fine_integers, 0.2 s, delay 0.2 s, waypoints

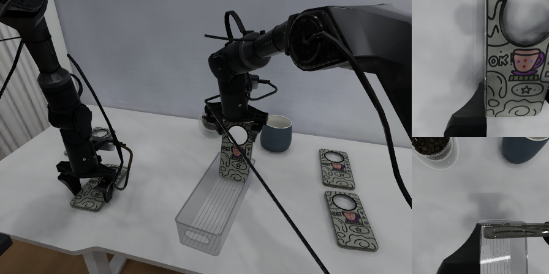R 452 -13 142, 36 -6 -93, -15 -99 1, 80. L 288 312 14, 0 -1 -100, 1 -100 1, 80. Camera -158 -91 516, 82 21 -54, 25 -97 0
45240,-1327,14196,30431,-2262,5680,7964,28845,31210,1390,31355,151,-24,7963

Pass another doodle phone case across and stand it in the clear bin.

45334,-1536,14130,30405,-2501,5667,6862,28845,31210,1390,31356,341,-173,6882
